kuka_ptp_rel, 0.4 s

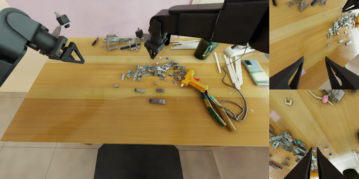R joints -81 17 102 -66 -87 4 73, 646 -66 38, 0 0 -100, 82 -58 0, 13. L joints 36 -51 -29 111 77 16 -88, 522 248 132, 20 -41 -89, -43 -85 29, 60. Torso joints 120. Base. Camera 220 26 431, 50 0 -86, 0 -100 0

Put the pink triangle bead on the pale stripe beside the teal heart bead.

R: PTP_REL {A1 0.00, A2 -6.48, A3 -0.56, A4 9.54, A5 -0.60, A6 2.79, A7 0.57}
R: GRIP(9.2)
SET_base({forward 0.0, left 0.0, turn_left 0.06})
